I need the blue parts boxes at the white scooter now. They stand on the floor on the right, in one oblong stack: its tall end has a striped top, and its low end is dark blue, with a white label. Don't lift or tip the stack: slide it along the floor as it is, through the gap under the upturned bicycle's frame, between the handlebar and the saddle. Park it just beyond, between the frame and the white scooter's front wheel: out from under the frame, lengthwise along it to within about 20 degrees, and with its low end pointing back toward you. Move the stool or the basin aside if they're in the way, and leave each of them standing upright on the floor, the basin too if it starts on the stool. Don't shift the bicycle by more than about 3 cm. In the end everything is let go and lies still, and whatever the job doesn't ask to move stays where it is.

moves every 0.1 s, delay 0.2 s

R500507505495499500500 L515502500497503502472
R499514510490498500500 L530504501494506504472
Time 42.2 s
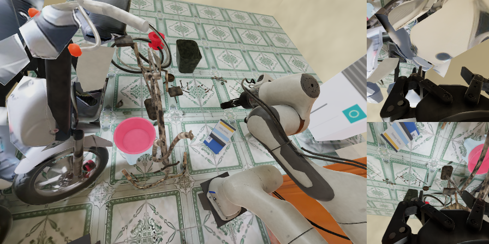C559 R581633359483589543407501462088e622589215 L305598245483587546408502461088e420571160

R499514511490498500500 L529504500494506504475
R498516515488496501500 L538504498492507505485
R496517518486495502500 L543505495491508506495
R495519520484494502500 L550507494490510507500
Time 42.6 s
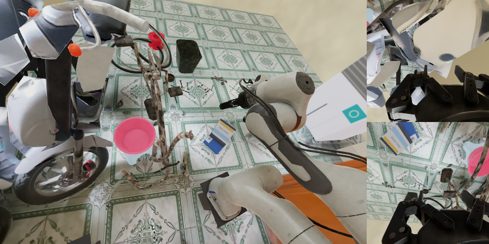C559 R582638360483591538407499462088e621585220 L311598247482588543406498465060e423572158

R495515517485495502500 L544505494492508506500
R494517518484495503500 L545506494492508506500
R494518519484495503500 L546507493491508506500
R493521519483494504500 L550508494489509507500
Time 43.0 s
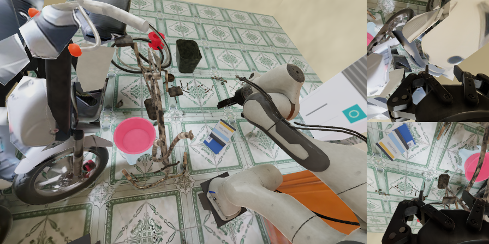C559 R581644365481595526409493459088e621576231 L323600248480591537404490474061e429575155

R494517517485495504500 L542507494491508506500
R493519518485495504500 L543507494491508507500
R493521518485495505500 L545508490491508507500
R500500500500500500500 L500500500500500500500
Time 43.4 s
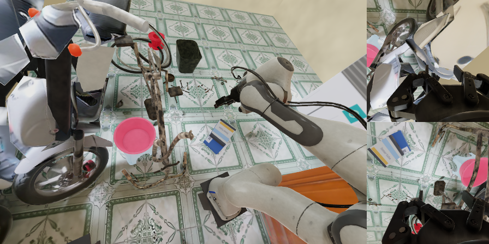C559 R580651368477597512411484458088e620570243 L334601250478593530403482484061e433577152

R500500500500500500500 L500500500500500500500
R500493497 L487497497502498499500
R501494497 L486497497502498499500
R502497497 L483495498
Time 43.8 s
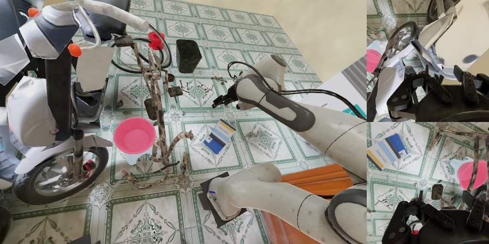C559 R579654370476597508411481457088e618567249 L337602251478593528403481487061e434577152

R502498497 L484495498e493496504
R502498497 L487495500
R502499498 L492495502
R502499499 L494495503
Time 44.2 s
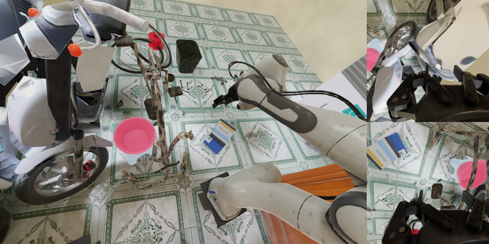C559 R579653370475597509412481457088e619568248 L335603249479593529403482484061e433577152

L495495503
L495495503
L495495502
L497497502
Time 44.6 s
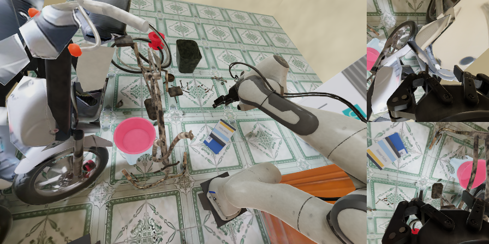C559 R579653369476597509411482458088e619568247 L334602250478593529403482484061e433577152

L498498502
hold
L502500501
L502500501
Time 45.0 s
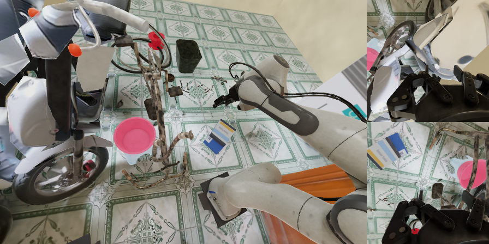C559 R579653369476597509411482458088e619568247 L333601250478593529403482485061e432576153

L502500500
hold
L502500499
L502500499
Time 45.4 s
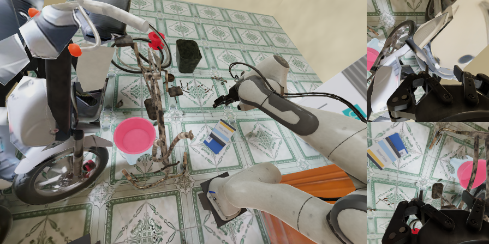C559 R579653369476597509411482458088e619568248 L333601250478593529403482485061e432576153

R498504500497498503500 L502500499
R497507500494496506500 L502500499
R494512499489493512500 L502500499
R491515499485491517500 L502500499
R489515501482489520500 L502501499
R488514504481488520500 L502501499
R487513506482488520500 L502501499
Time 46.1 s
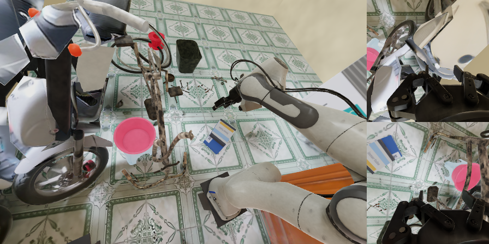C559 R579657367467594500415470456088e619567252 L333601250478593529403482485061e432576153

R487513508482488520500 L501502499
R487513508482488520500 L501502500
R488514509482488520500 L501502500
R489514511483488520500 L501502500
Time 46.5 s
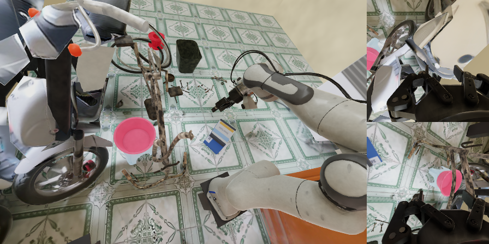C559 R576663365451585479427447456088e617564267 L333601250478593530403482485061e432576153

R489515512484488519500 L501502500
R490515513484488519500
R490516513484488519500
R491517514484488519500
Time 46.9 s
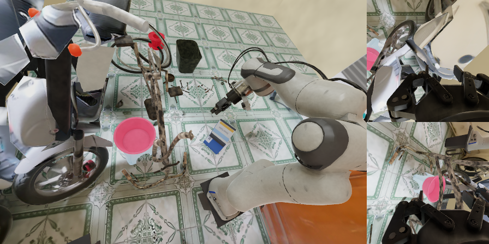C559 R573668364438566457446425462088e605565289 L333601250478593529403482486061e432576153

R493518515485489519500
R496513515489492514500
R496511515491493513500
R495506513492493513500
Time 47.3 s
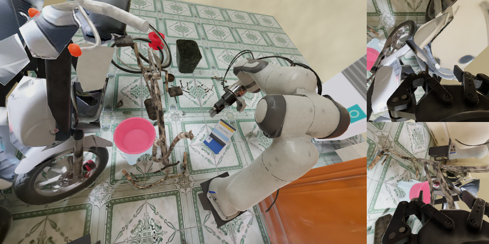C559 R571672364434549443461413470088e594571307 L333602250478593529403482486061e432576153

R494502512493494514500
R495501512494495512500
R495502512494495512500
R495502511494495512500
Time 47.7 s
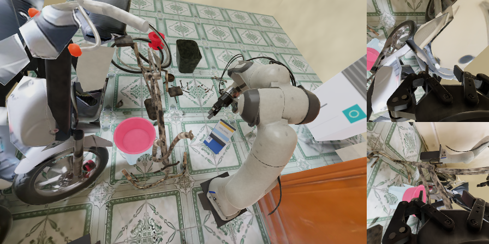C559 R570676364434535434473406478088e589580321 L333601250478593529403482486061e432576153

R495502511494496512500
R495501511496497509500
R496499511498498507500
R497496511500499505500
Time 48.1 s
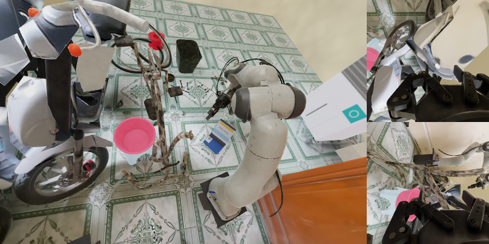C559 R570679364434524429481403484088e588586328 L333601250478593529403482485061e432576153

R497493511501500505500
R497491511502500504500
R496491510502501504500
R497494508501501503500
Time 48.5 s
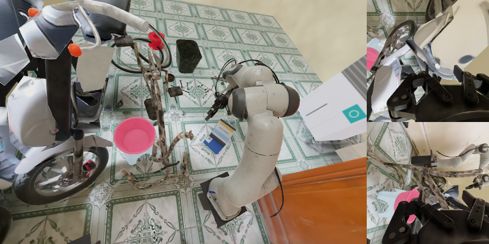C559 R570679365435522428483403485088e588589331 L333601250478593529403482485061e432576153

R498497505
hold
hold
hold
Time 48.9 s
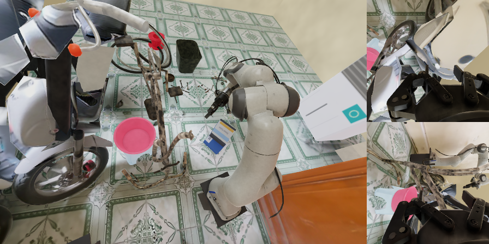C559 R569677367433522429485402484088e588589331 L333601250478593529403482485061e432576153

hold
hold
hold
hold
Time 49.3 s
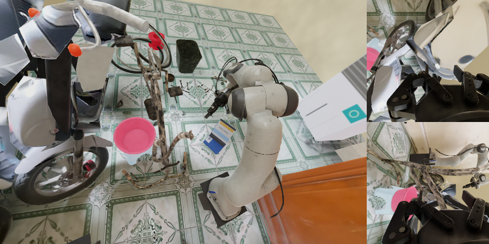C559 R569678367433521428485402485088e588590332 L333601250478593529403482485061e432576153

R496513502500502500500 L512501509496501501500
R492526506500503500500 L523502518492503501500
R489539508500505500500 L533503526488504502500
R487550510500506500500 L537503531485504503500
R487555511501506500500 L535503531484504503500
R491544510501505499500 L522503523487502503500
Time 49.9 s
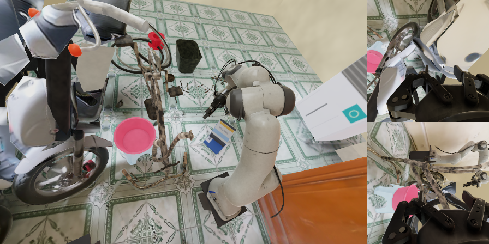C559 R567682368431520431486402486088e588593334 L340602255479595525402481490061e432576154

R491543511501504499500 L520503522487503503500
R490542512502505499500 L520503522486504504500
R488546514502506499500 L525503525484505504500
R491539511502505498500 L519501521487503504500
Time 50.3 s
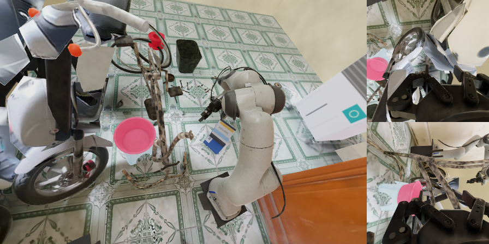C559 R563695370427518434487402488088e587600339 L351604263479597516402479496061e431573158

R491541510501504498500 L520504522487504505500
R490543511501505498500 L521507522487505505500
R488547513501505499500 L525510523486507505500
R491540511501505499500 L519508519488506505500
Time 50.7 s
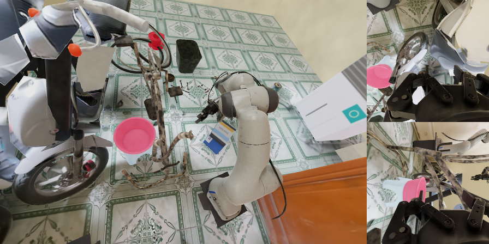C559 R560706373423518438486402488088e587607343 L362607270477597505403477505061e430570163

R491542510501505499500 L520511519488507505500
R490545511501505498500 L521514519489508506500
R488548513501506498500 L525518520488509506500
R490540511501504498500 L519516516490507506500
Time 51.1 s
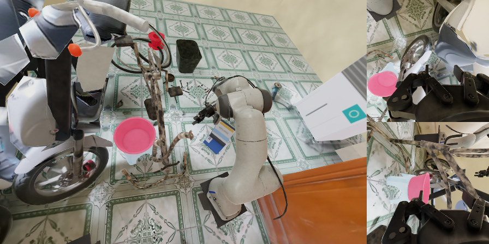C559 R556717376420517443486401490088e587614346 L371610276474597498404475515061e429569167

R488541510501504498500 L520521515490508506500
R486543510501505498500 L520525513491510506500
R483547511501506498500 L524529514491512506500
R486539509500505498500 L518525512493510506500
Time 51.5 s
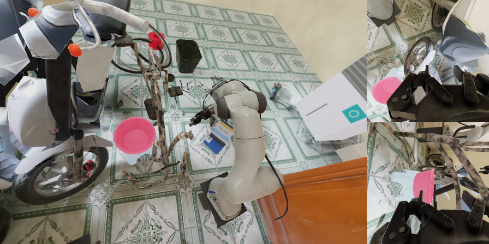C559 R553727378418517446486401490088e588620349 L379615280471596494407473524061e428568169

R484540507500505499500 L518527512494511506500
R481541508500505499500 L517531513495512507500
R477544508500506499500 L520536514496514507500
R481537507500504498500 L515531512496512506500
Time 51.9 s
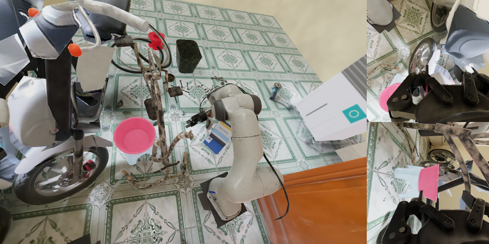C559 R548737380415516450487401491088e588628350 L388622282467594491411472535061e428567170

R478537505499504498500 L515533510497513506500
R475537505499504498500 L515534510497514506500
R470539505499505498500 L518539510498516507500
R476533504499505498500 L514532508498514506500
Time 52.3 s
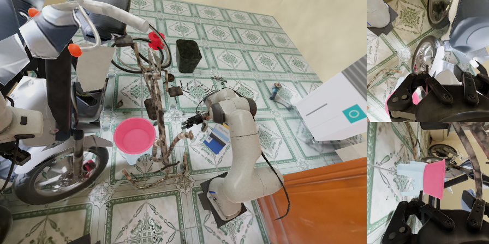C559 R542746380413514454488401491088e587635352 L396631284463592492416470546061e428567170

R473532502498505498500 L515534507498515506500
R471531501498505498500 L515534507498516506500
R465533501498505498500 L518538507498517506500
R471528500498503497500 L513532506498515506500
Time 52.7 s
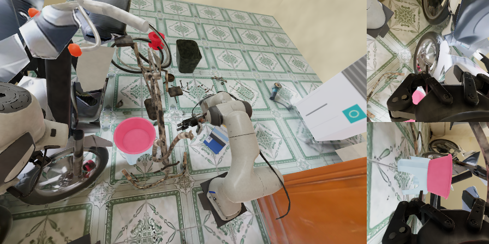C559 R532755381410512458490401492088e586643352 L404641286458591496425468557061e427567170

R469527498498503497500 L514533506497516506500
R466527497498503497500 L516535507497516506500
R461528496498503497500 L520539509497518506500
R467525495498502497500 L515534508497515505500
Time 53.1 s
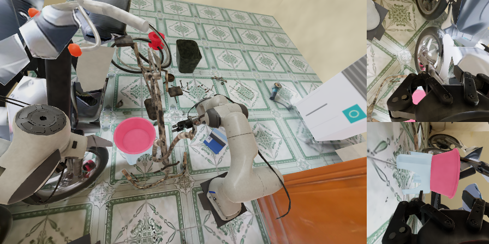C559 R524760380408510461492401493088e585647352 L410649287455589500433466566061e427567169

R464525493498502497500 L516536509497515504500
R462525492498502497500 L517537511498516504500
R457525491498502497500 L520541512498517504500
R466522492498501497500 L516534510498514504500
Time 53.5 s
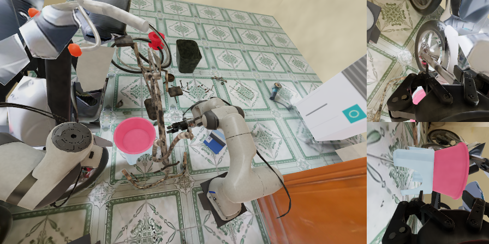C559 R514764379407507464494400494088e582652351 L417658288452588505443465574061e426567171

R468522492498501496500 L517536510498514503500
R469521493498501496500 L518537513499514503500
R468521493498502496500 L522542514499515502500
R474519493498501496500 L516535511499512502500
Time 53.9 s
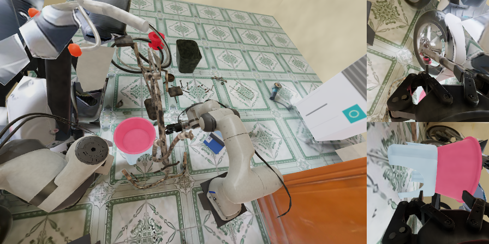C559 R503768377406505466496400495088e579656349 L424668290451587512456464582061e426566175

R483517494498500496500 L518537512499512501500
R491515496498500495500 L519538514500513500500
R496513498499500495500 L523543516501514500500
R498512499499500495500 L525547516501514499500
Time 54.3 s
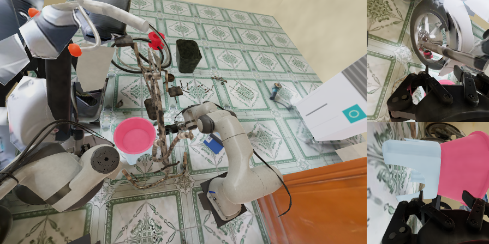C559 R497769375406503467498400496088e578659348 L430677293453586519466463587061e427564182

R498511498499500495500 L526549517500514498500
R498511498499500495500 L524549518500514497500
R498509497499500496500 L523549521500514496500
R497506496499499497500 L523549522501513494500
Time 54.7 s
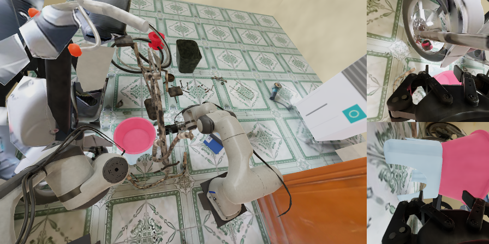C559 R497770376406505467496400496088e577660348 L437687296456586526477461589061e428563189

R497503497 L524548521501512493500
R498501498 L526548523501512492500
L527548525501512491500
L527546526501511491500
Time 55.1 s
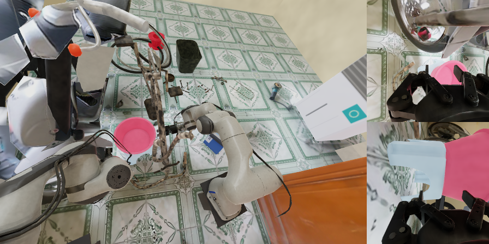C559 R496772375406507467493400497088e577660348 L443698301463586535487458590061e427563203

R502499501 L528548527501511489500
R502499501 L529549528501511488500
R502499501 L527547527500510488500
R502499501 L526548526500510488500
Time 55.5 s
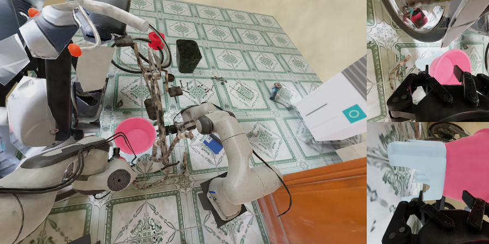C559 R496773375406507467493400497088e576660348 L450709307473586543494454589061e425566219

R502499500 L525545525500510488500
R502499500 L523542522500509489500
R502499500 L521537519499508490500
R502499500 L518532515499507491500
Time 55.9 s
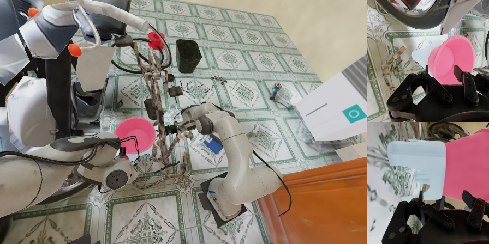C559 R496772375406507467493400497088e576660348 L456719314484586548499451587061e422572234

L516526513499506492500
L513522510499505492500
L510519508498504493500
L508516506498504494500
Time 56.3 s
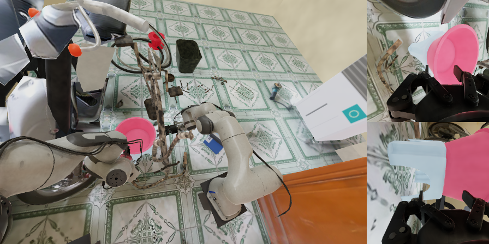C559 R496773375406507467493400497088e577660348 L461727319493586551501449586061e420578245

L507515505498504494500
L507514505498504494500
L507514504498504494500e494513516
L506512502498503495500e494511513
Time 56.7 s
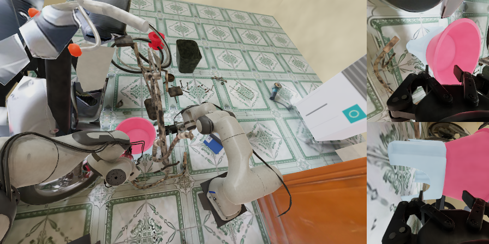C559 R496773375406507467493400497088e577660348 L463729320495585552502448586061e419581248

L505510501497503496500
L504509499497502497500
L503507499497502497500
L502506499497502497500
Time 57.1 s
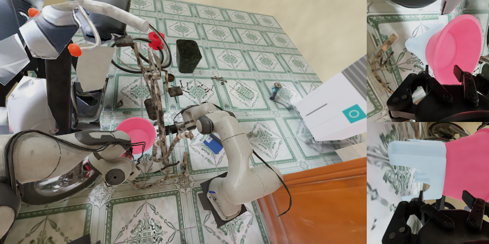C559 R496773375406508467493400497088e577660348 L464731322498585552502448585061e419583250

L502506499497502497500
L501506499498502498500
L500505499
L500503499
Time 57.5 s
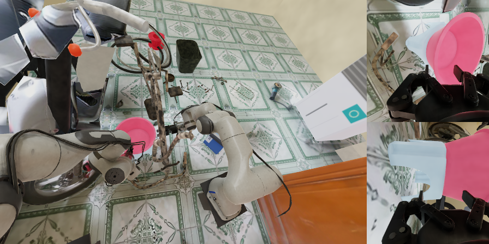C559 R497773375406508467493400497088e577660348 L465732321500586551502449586061e419583251

hold
hold
L500498501
L500498500
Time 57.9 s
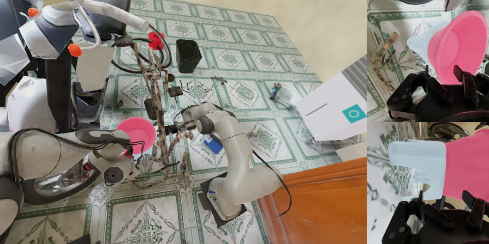C559 R497773375406508467493400497088e577660348 L464733321501587550502450587061e418584252

L500498500
L500498499
L500498499
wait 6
L498508504
L498517508
L497528513
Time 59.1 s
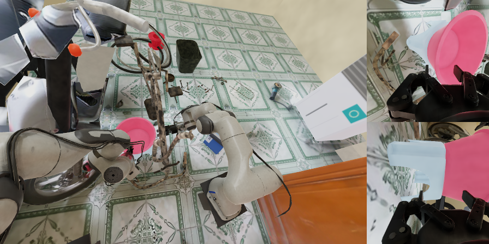C559 R496772375406507467493400497088e577660348 L465733321501586550503450586061e418585252

L497538518
L497543520
L498544521
L498537517
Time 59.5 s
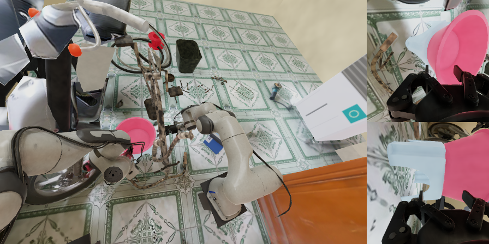C559 R496772375406507467493400497088e577660348 L464737323501586551504449586061e417588255

L499529514
L500520511500499500460
L500513508500499500460
L500509507500499500460
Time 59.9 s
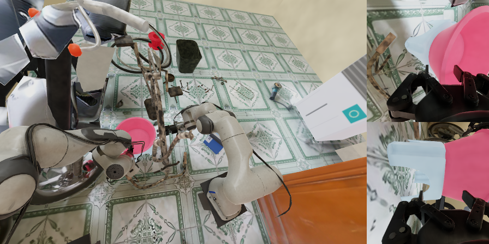C559 R496772375406507467493400497088e577660348 L463745327502587550503450587059e415595261

L499508506500499501460
L499507505500499501462
L499508504500499501471
L499508503500499501481
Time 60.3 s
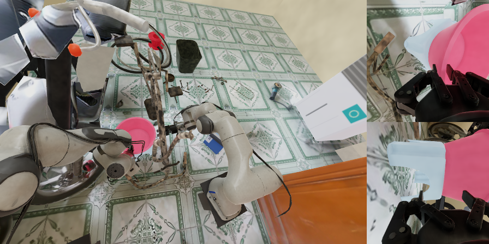C559 R497772375406507467493400497088e577660348 L463746328502587550503450586024e415596262

L499507503500500501485
L499507503500500501485
L499507503500500501485
L499507503
L499507503
L499507503
L499507503
L500497502
L501487502
L502476501
L503465500
L502466500
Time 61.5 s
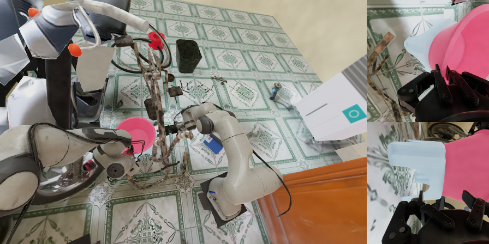C559 R497772375406507467493400497088e577660348 L463746328502587550502450587016e415596262

L500471499
L498478497
L498483498
L498484499
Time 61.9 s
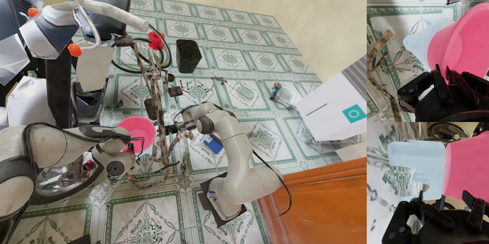C559 R497772375406507467493400497088e577660348 L464741328503587549501451587015e415593260

L498484501
L499484502
L499486502
L499490502
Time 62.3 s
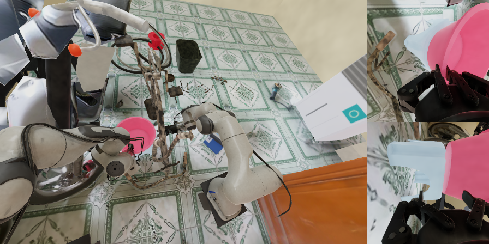C559 R497772375406507467493400497088e577660348 L464740327502587549502451587015e416591259

L499496500
hold
L499504499
L500505500
